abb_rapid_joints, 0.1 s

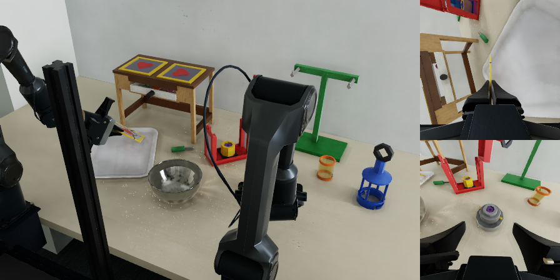R joints 1 103 -14 -29 -54 5, 319 -232 50, 77 34 -55, 40 -92 -1, 99. L joints 3 95 -23 37 -34 74, 349 241 79, 75 -29 -59, -54 23 -81, 4. Camera -442 -448 706, 75 37 -54, 44 -90 0
T_ROB_R: MoveAbsJ [0.6,102.9,-13.7,-29.1,-53.7,4.6], vmax, fine, tool0;
T_ROB_R: g_MoveTo 98.6;
T_ROB_L: MoveAbsJ [3.4,94.9,-23.3,37.3,-34.5,73.6], vmax, fine, tool0;
T_ROB_L: g_MoveTo 4.0;

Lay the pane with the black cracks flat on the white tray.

T_ROB_R: g_MoveTo 99.4;
T_ROB_L: g_MoveTo 0.0;
